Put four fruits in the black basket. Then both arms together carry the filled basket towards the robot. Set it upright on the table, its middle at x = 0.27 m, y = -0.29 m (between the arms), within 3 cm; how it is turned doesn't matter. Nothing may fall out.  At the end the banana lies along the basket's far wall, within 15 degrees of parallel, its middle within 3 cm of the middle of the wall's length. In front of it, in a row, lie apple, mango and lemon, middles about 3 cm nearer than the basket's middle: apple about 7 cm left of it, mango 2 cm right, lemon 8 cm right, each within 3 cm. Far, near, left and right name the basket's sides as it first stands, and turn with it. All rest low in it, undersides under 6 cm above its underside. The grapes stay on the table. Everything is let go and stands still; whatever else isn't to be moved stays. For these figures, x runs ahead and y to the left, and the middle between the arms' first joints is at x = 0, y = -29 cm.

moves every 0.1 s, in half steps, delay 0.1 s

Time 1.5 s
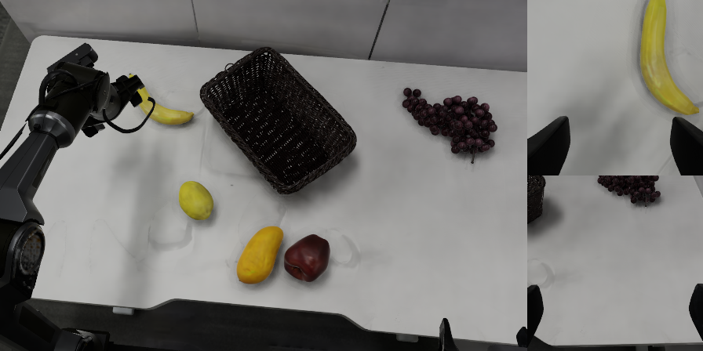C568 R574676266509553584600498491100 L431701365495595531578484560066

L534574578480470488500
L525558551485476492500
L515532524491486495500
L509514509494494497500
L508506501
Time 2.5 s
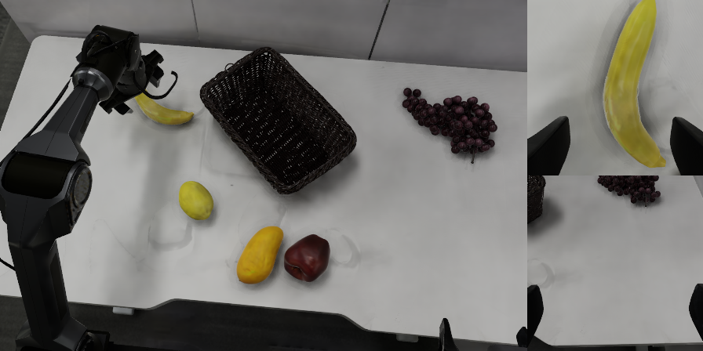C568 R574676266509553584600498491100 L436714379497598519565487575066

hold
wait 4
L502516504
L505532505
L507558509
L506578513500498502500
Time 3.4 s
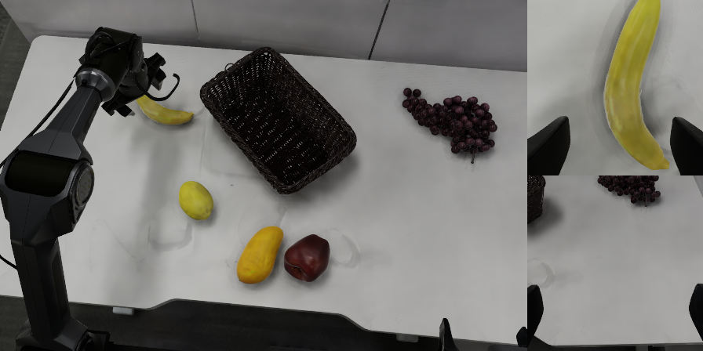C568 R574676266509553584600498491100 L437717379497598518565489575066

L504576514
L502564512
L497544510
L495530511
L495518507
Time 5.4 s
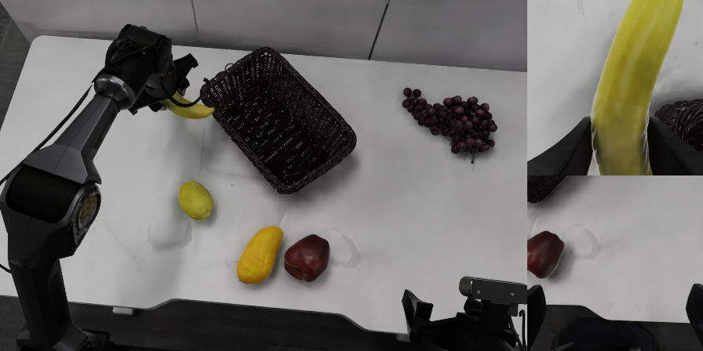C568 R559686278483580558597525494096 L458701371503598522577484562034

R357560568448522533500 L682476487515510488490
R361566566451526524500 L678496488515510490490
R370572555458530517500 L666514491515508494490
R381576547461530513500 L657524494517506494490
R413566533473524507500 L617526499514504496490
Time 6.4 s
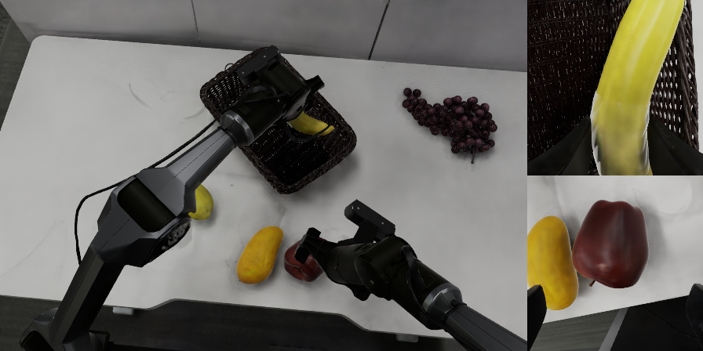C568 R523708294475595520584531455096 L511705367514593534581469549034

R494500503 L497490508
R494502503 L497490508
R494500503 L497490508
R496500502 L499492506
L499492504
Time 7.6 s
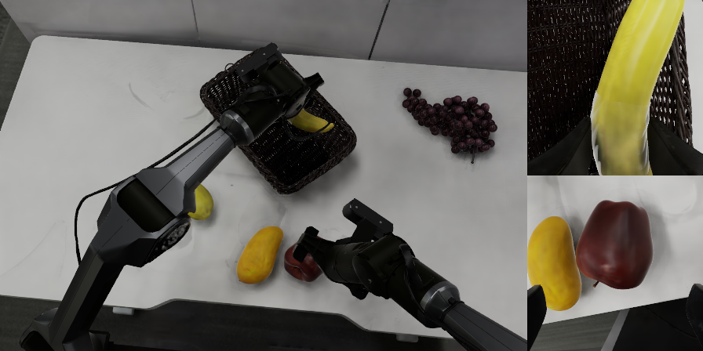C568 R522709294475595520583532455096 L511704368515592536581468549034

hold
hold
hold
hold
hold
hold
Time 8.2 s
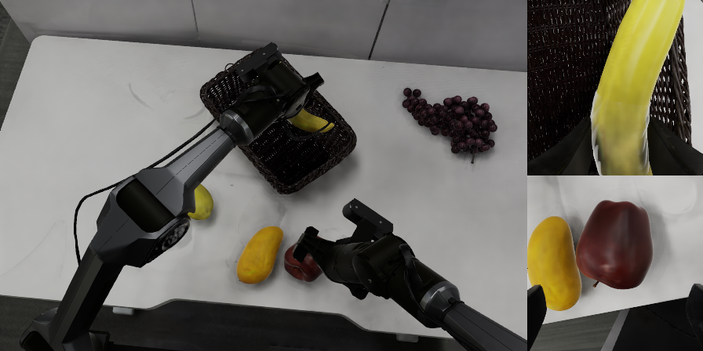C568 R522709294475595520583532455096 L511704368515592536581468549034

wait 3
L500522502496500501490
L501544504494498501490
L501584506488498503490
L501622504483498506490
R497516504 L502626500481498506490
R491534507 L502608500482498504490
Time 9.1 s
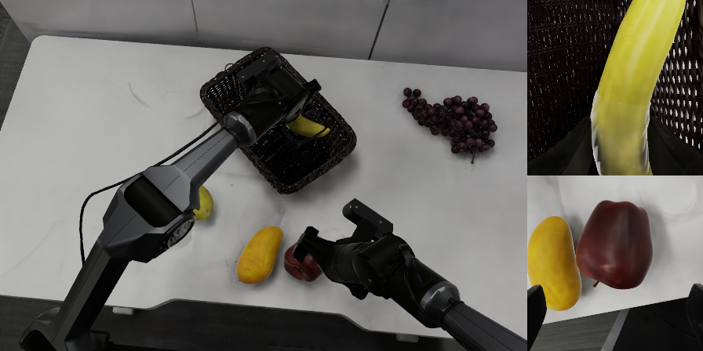C568 R522709295475595520583532455096 L510715369512594532581472551034

R483560512 L504572499488500502490
R479580513 L506546501492500501490
R483578510 L506528499
R487566508 L506518497
R493546505 L503516496
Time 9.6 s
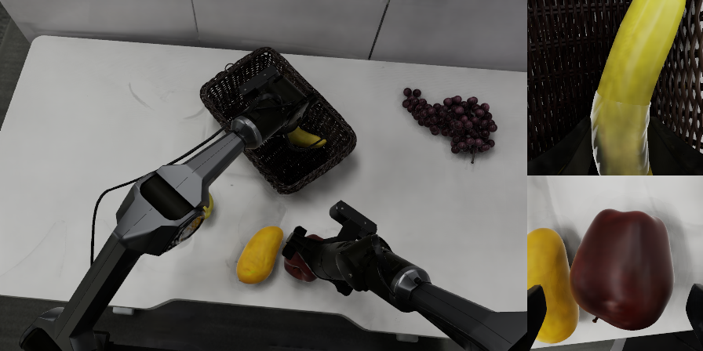C568 R518721298474595520583532454096 L510726370510596527581476554034

R496534502 L503516496
R500522498 L501516494494502501514
R503514496 L501518492494502501511
R505508493 L501498492498502498509
R505508493 L501478490500500498500
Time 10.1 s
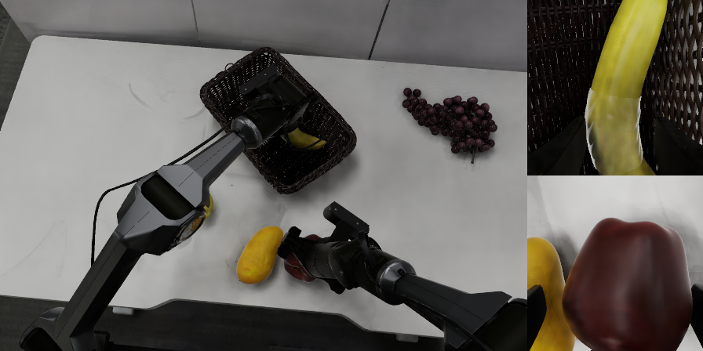C568 R516726299474594521582533454096 L510726370510596527581476553044

R505508493498498498460 L500442488503500496500
R505508493498498498460 L502410486505502493500
R511488489498500498460 L476384467503500496510
R515470488498500498460 L447374448500500500510
R514428498498504498460 L410396423491496507535
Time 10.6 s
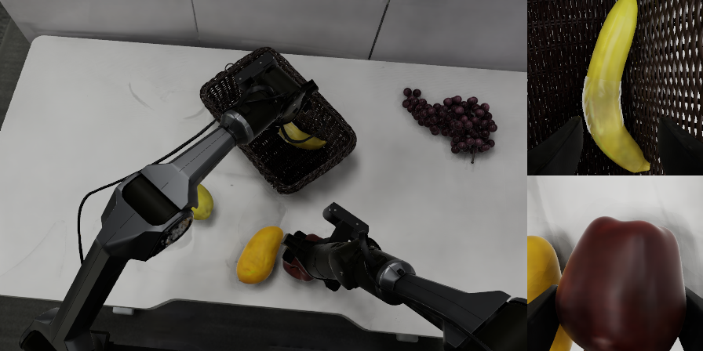C568 R517726299474594520583533454074 L508710368514594531580471552051

R510390517500506500460 L386420410485494512531
R489370558504512501490 L364458398482492516525
R475366590508516503490 L355484393480492519510
R462380616511518505490 L355504391478492519500
R456396629509520505490 L355514393480492517500
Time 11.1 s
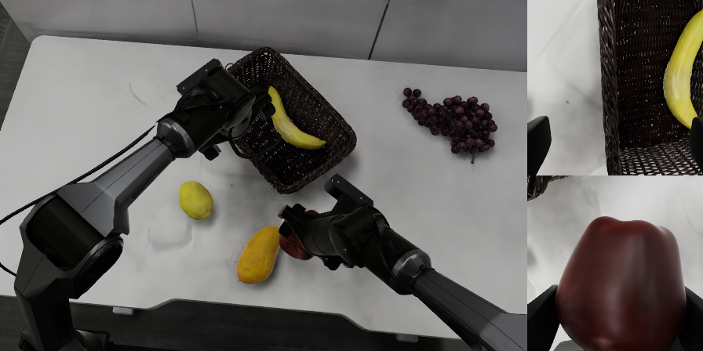C568 R513704307473593523580535451073 L484695349505597524579481559091

R453424637507520505490 L364520400484492514500
R450438643509522505490 L375524405486494514500
R448456650509522505490 L406520429489496509500
R447466652511522507490 L433516448493498507500
R449484654513524508490 L464510474
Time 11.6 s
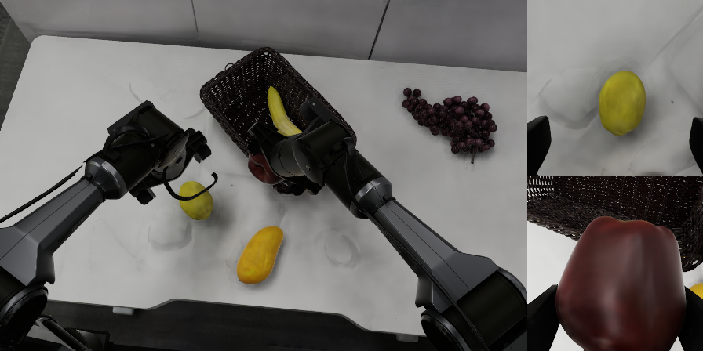C568 R499691337471590533570543443073 L458698330496599514576494565091

R449496654513524510490 L484506488
R456514643514524512490 L496504497
R462526630514524512490 L500504498
R478526598511520511490 L500504498
R489522570509516507490 L498504498
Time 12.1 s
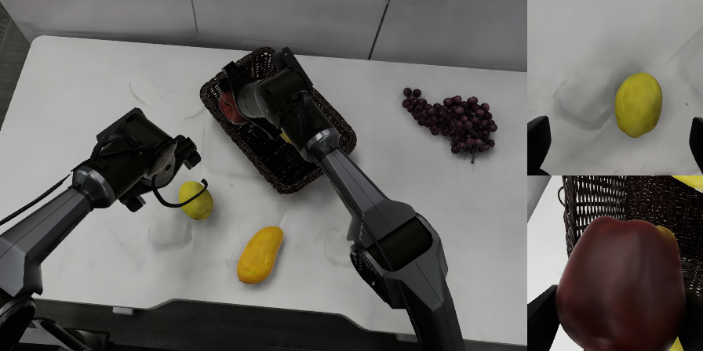C568 R485696366469584544557554438073 L455698328495599514575495566091

R503506538506510503490 L500504498
R511492521506506501490 L500504498
R514482512504504499490 L500504498
R514480512504504499490 L500504498
R513478510504504499490 L500504498
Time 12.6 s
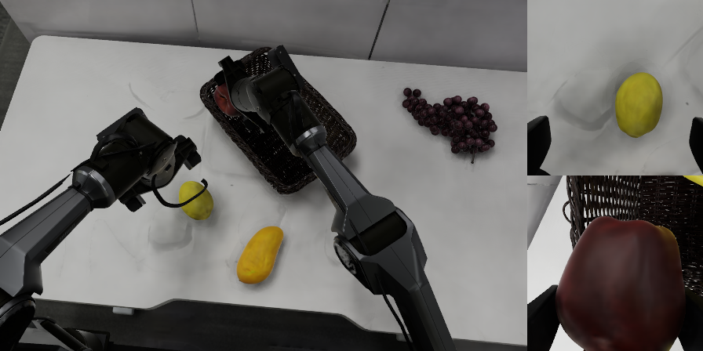C568 R483700371469583547554556437073 L455698328495599514576495565091

R515482508
R513486508
R509488505
R504488503
R500492500
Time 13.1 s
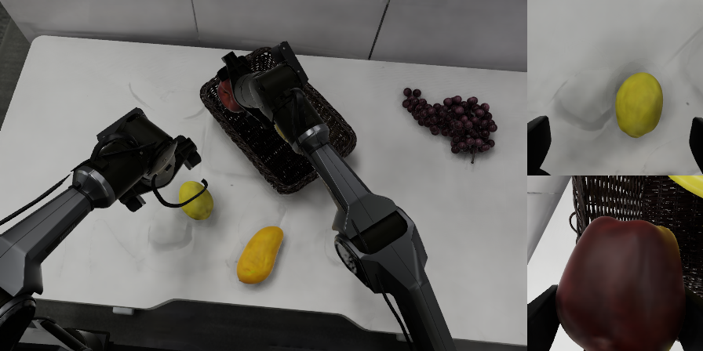C568 R485699373470582548553556437073 L455698327495599514576495565091

R500494500
R500496500
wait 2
R505510491496498497490
R512522482489496493490
R509560489487494494490
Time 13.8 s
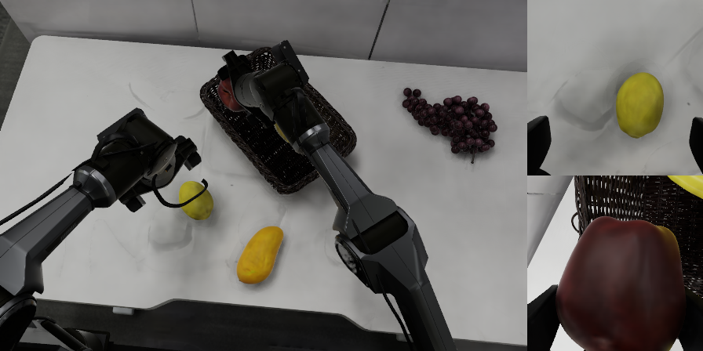C568 R485698372470583548553556436073 L455699327495599513576495565091

R501594496487494494490
R493610505492496497490
R485618512494496499490
R485600512
R485580510
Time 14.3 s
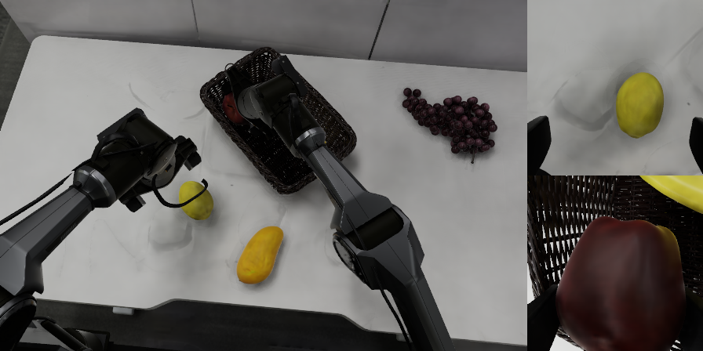C568 R486713372473586543556550434073 L455699327495599513576495565091

R487552510
R489534507
R491524505
R492520503
R494518501
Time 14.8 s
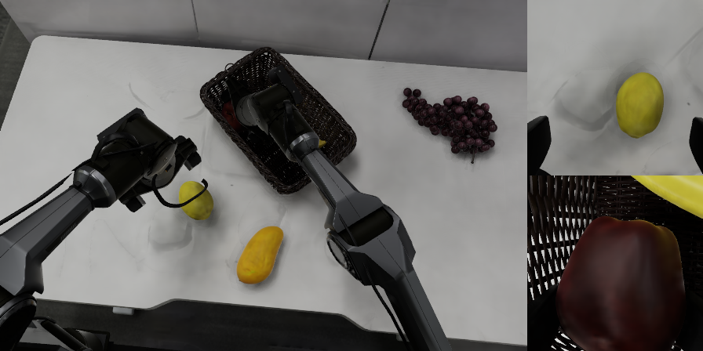C568 R485721374473586542557550434073 L455699327495599513576495565091

R494516501
R494516501500498500514
R494518499500498500514
R497500494498498500512
R501484490
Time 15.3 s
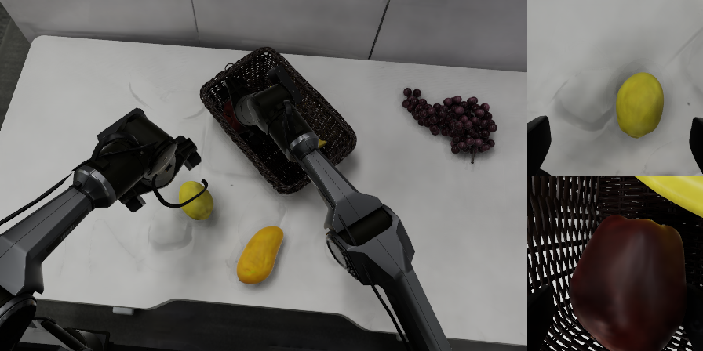C568 R485721374472586543556551435085 L455699327495599513576495565091

R508454481
R513426474
R529406446493490495500
R544398420487480490500
R564422387478472485506
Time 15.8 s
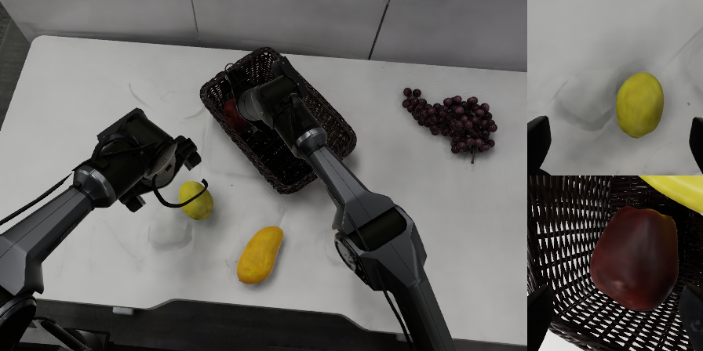C568 R487709369472587541559549436086 L455699327495599513576495565091

R576444365473468481506
R582474353469466480505
R583490346469466480500
R583500344471466481500
R583504342472466483500
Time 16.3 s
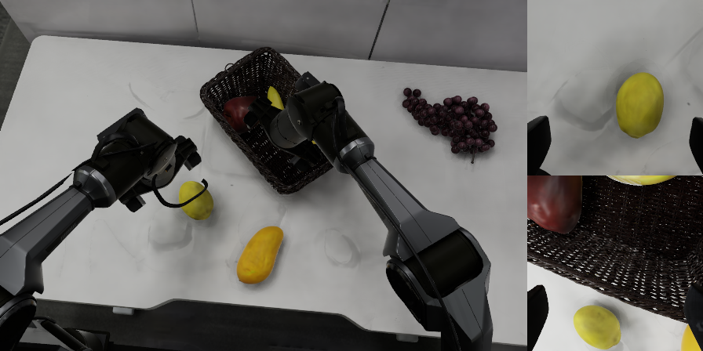C568 R503698343477595520577531444093 L455699327495599513576495565091

R583508344474466485500 L512508498
R583510344474468487500 L526518495500502502500
R578512355476470489500 L549538492502502502500
R573512362479472491500 L569552491506502501500
R557510394483478492500 L562552494508502501500
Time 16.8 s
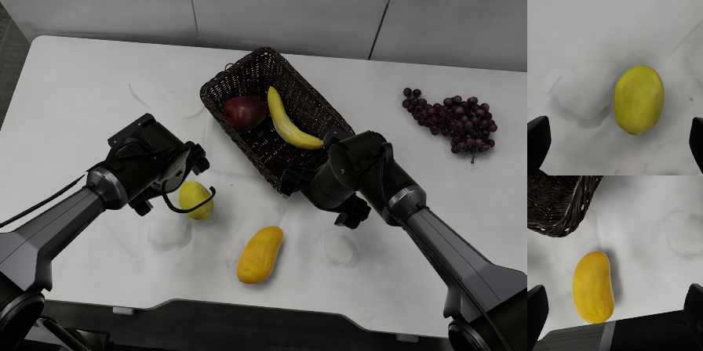C568 R520698313483599501590516460093 L459703326493599513577497564091

R542510418485484494500 L546546498508500503500
R524506453490490497500 L523526503506500501500
R513506472492496499500 L511512505
R506504483494498499500 L504502503
R504504485 L504500501
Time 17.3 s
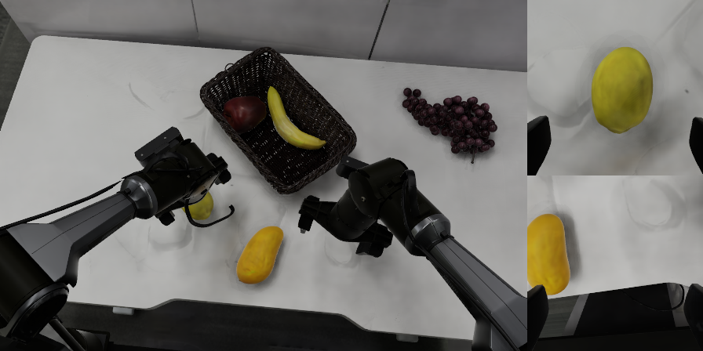C568 R526698302485599495594512467093 L466710326491598516577497563091

R504504485 L504500501
R504504485 L504500501
R503502490
R501502492
R499500496
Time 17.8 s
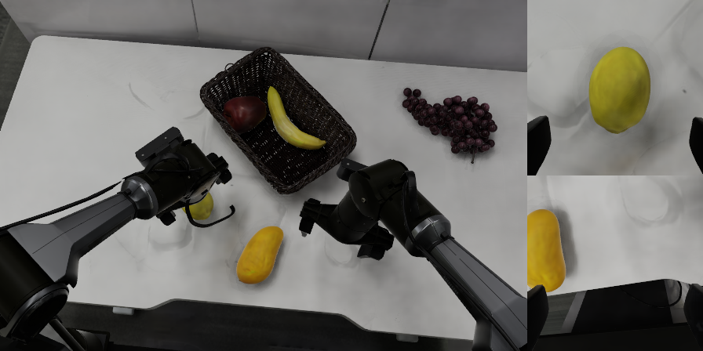C568 R527699301486599493594511467093 L466710326492598516577496563091

hold
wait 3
L499516504
L499534506
L497560510
L496580515
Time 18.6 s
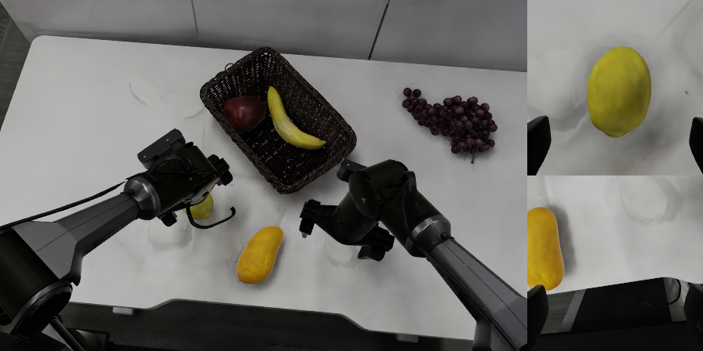C568 R527699300486599492594510467093 L467713326492598516578496563091

L496574515
L494562515
L496540513
L495528511
L497516508
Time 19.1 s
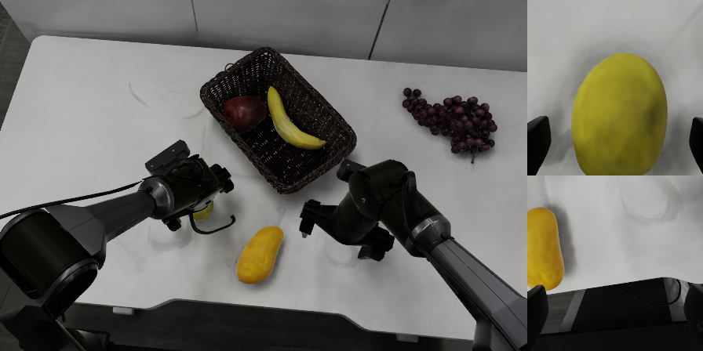C568 R527699300486599492594510467093 L466726328492598516578496562091

L497510504
L497506504500498500485
L494504503500498500485
L494502503500498500460
L494502503500498500460
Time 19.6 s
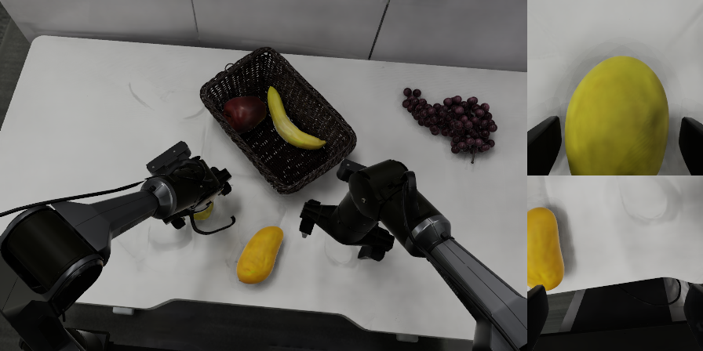C568 R527699300486599492594510467093 L466728328492598517578496562071

L496482501500498500460
L498462496498500500460
L516418500498518498460
L535378504498538496460
L565364518499564494490
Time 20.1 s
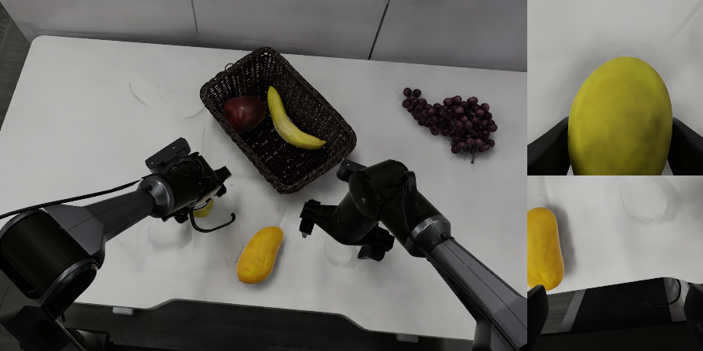C568 R527699300486599492594510467093 L467722329492598517581496559057

L584370528501582494490
L601390536505592493490
L608404541507596491490
L610430542507598493490
L608450541507598495490
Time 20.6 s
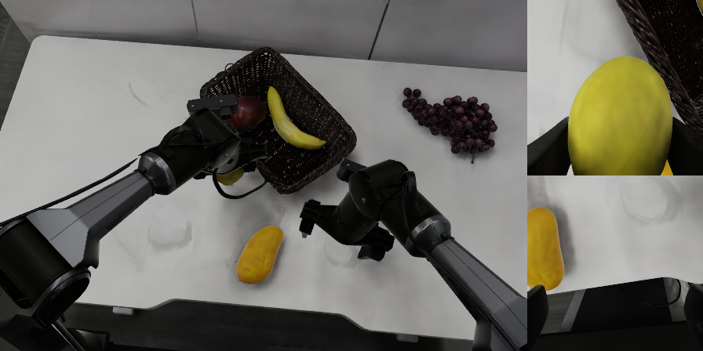C568 R527699300486599492594510467093 L485700337508598520599491506057

L604470537509598495490
L601484536509598495490
L586500529510594497490
L571512523508590497490
L548514512504570498490
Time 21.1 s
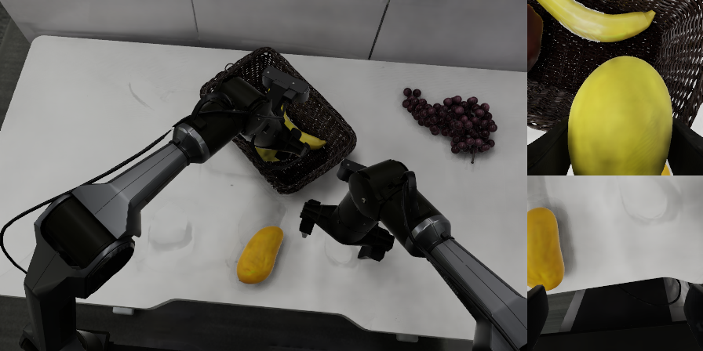C568 R527699300486599492594511467093 L505697345522596515581490443057

L529512506502552498490
L514500502502528498490
L508492501501514496490
L506486499499506496490
L506486499
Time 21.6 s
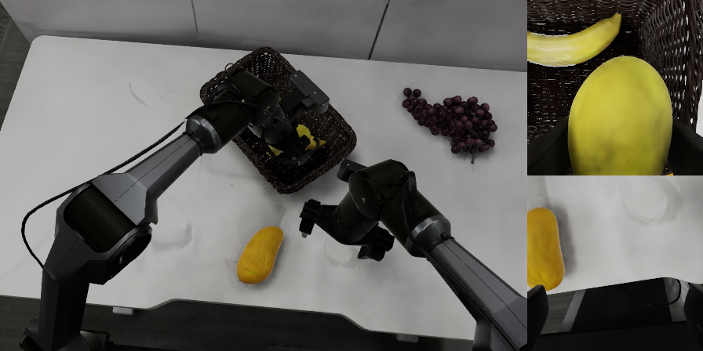C568 R527699300486599492594511467093 L509701346525596510563491423057

L504486499
L504488499
L504490499
L502492500
L502494500
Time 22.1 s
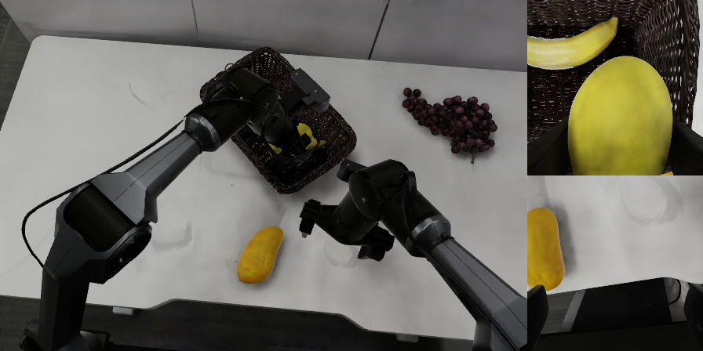C568 R527699300486599492594511467093 L510700347526596509562490422057

hold
hold
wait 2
L500516500
L498532500500500502490
L500566502499500504490
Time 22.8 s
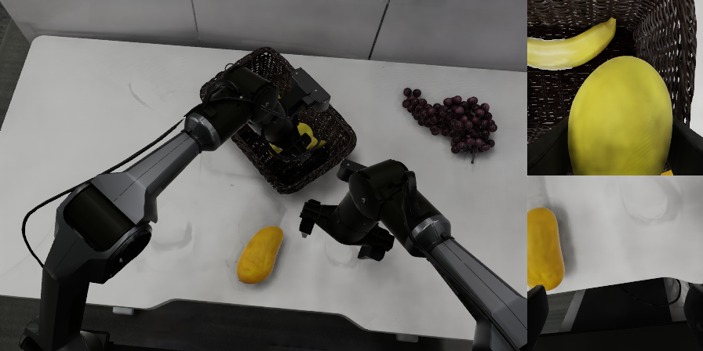C568 R527699300486599492594511467093 L510700346527596508562490422057

L502592504497498506490
L505602505497500506490
L506602503497500506490
L506580503
L506564503
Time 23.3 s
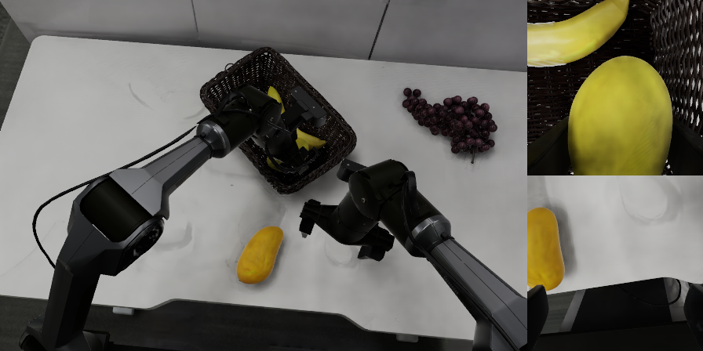C568 R527699300486599492594511467093 L509717347523597506563490423057

L506546501
L508534499500500500490
L508524497
L506516497
L506512497
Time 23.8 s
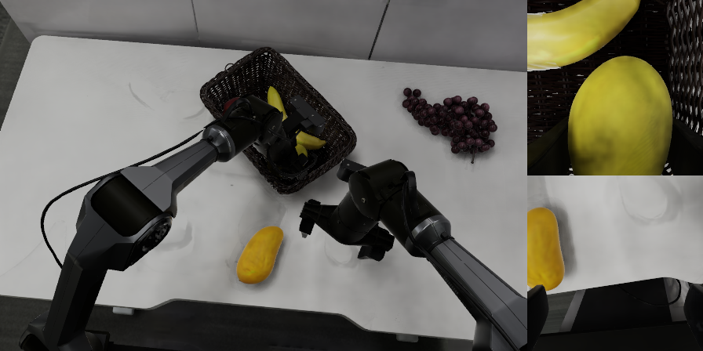C568 R527699300486599492594511467093 L509724347522597505563490423057

L506510497
L506510497500502500514
L506510497500502500512
L503490496502502500510
L502468498
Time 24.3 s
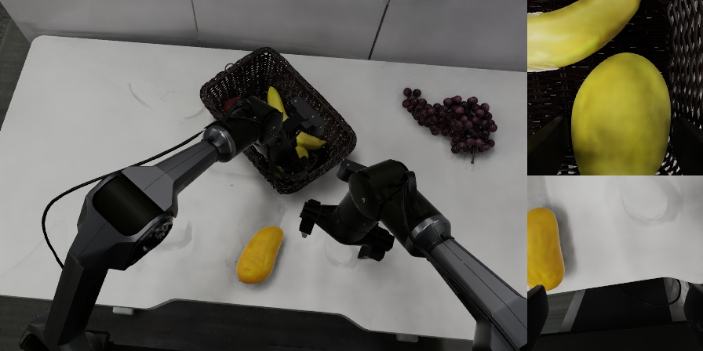C568 R527699300486599492594511467093 L510725347522597505563490423068

L494436499504500498496
L486404502503500496500
L450392535505500491486
L416396567505500489488
R484504502 L381418598504498487487
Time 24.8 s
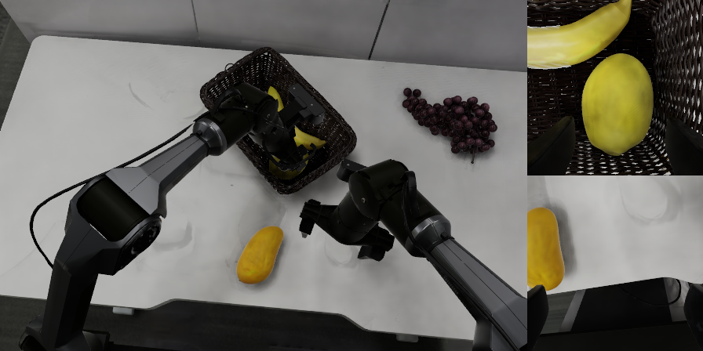C568 R527699300486599492594511467093 L507712349525597506562489422056

R466508504 L366438608506498487492
R424518508498500502500 L364452606512498484500
R391528512497500504500 L366460604516500482500
R373540512 L375466598520498481500
R367546513 L383468595524496481500
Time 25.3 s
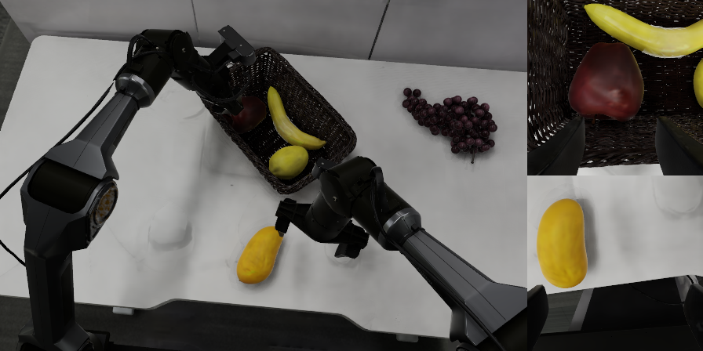C568 R515701301485599491594511468093 L480702372536592514563487423046

R400548507 L411480574520496485500
R432548503498502498500 L437488556517498488500
R466534502 L466494533509500493500
R484520504 L490496515
R492510503 L499498506
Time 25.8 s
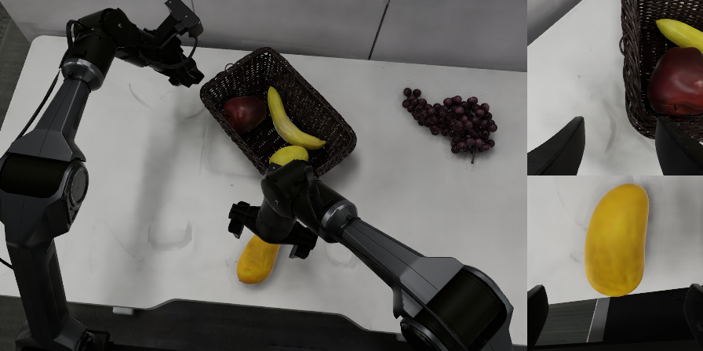C568 R499708302486598490594510468093 L464699385543587525563490423046

R494506503
R494508503
R496506501
R498504500
hold
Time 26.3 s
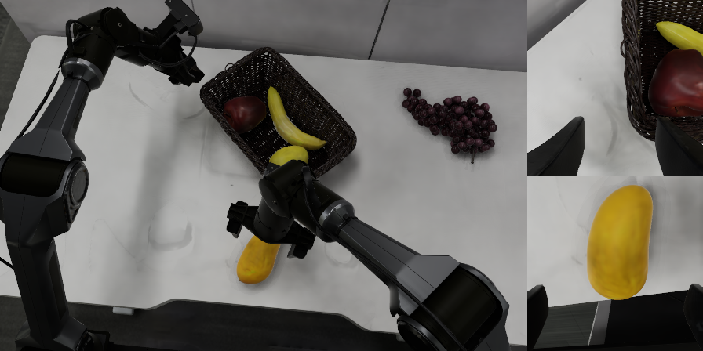C568 R498709303486598490594510468093 L464698385544586525563490423046

hold
hold
R498518498
R496536497
R491564495
R491584491
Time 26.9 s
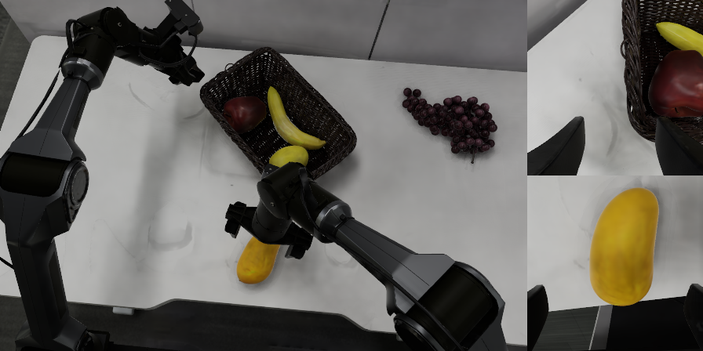C568 R497712303485598491594511467093 L464698385544586525563490423046

R491580491
R493566491
R495544493
R497532494
R499520496
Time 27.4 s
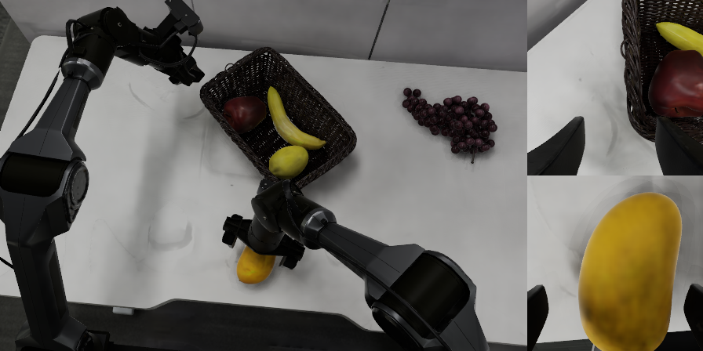C568 R495726302486598490593510466093 L464698385544586525563490423046

R501512496
R503508494500498500486
R503506494500498500486
R503506494500498500460
R503504496500498500460
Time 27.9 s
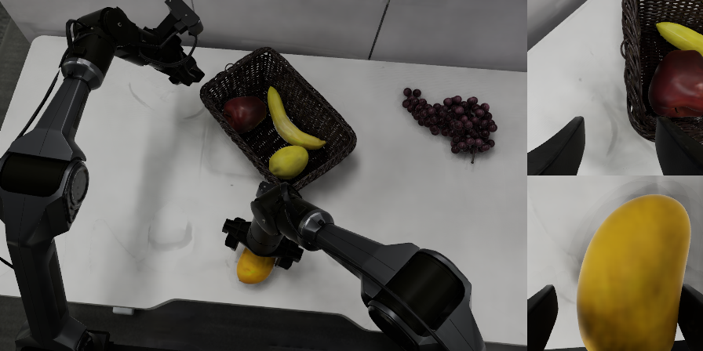C568 R495728302485598491593511466073 L464698385544586525563490423046

R508482497500498500460
R510462499500498498460
R517414510502502498460
R521370526508508499460
R524348563518520500490
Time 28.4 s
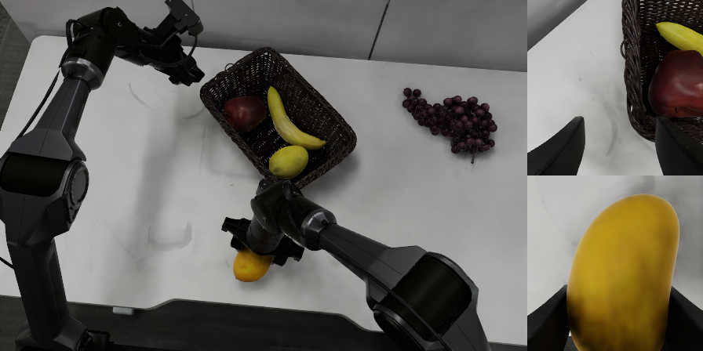C568 R495721302485598491593511466058 L464698385544586525563490423046

R530346597526530499490
R535374635532540498490
R538398654534544498490
R538434671534546498490
R537464679534546496490
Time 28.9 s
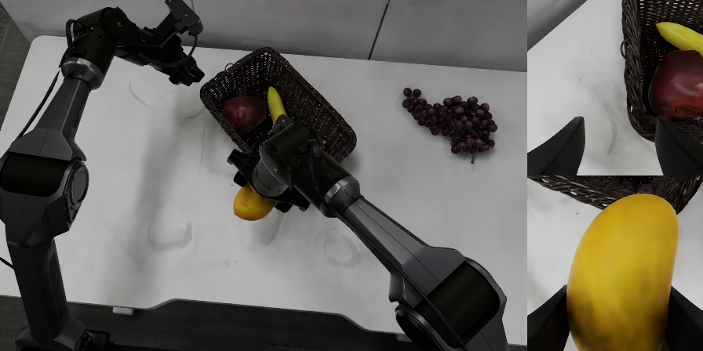C568 R497695325483598514583522449058 L464698385544586525563490423046

R534496673531546494490
R531514663530546494490
R524526622522538495490
R521528586514528496490
R518516546508516497490
